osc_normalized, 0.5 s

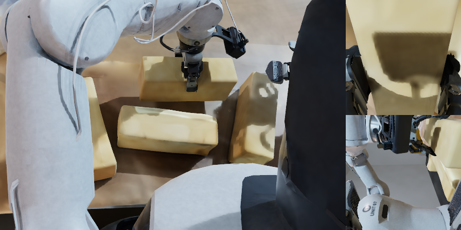R 425 -208 225, 18 98 -1, 1 -1 -100, 109. L 432 -20 129, -8 -17 -98, -100 -2 9, 82. Camera 11 200 847, 39 -21 -90, -8 -98 20

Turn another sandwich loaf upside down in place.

[0.000, 0.000, 0.000, 0.000, 0.000, 0.000, -0.83, 0.012, -0.017, 0.387, -0.025, 0.347, 0.116, 0.32]
